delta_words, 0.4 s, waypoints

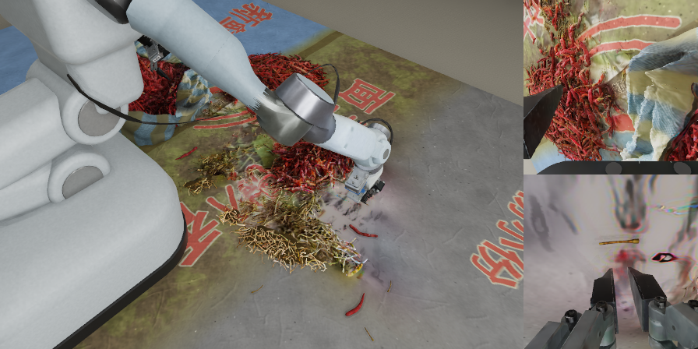R 327 966 849, 22 93 30, -79 -1 61, 14. L -277 788 1256, 58 81 -1, -81 58 -13, 101. Camera 990, 0 72 70, 100 0 0

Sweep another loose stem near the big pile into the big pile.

R right 1 down 1 tipaway 0 open 1 L right 0 tipaway 0 open 1
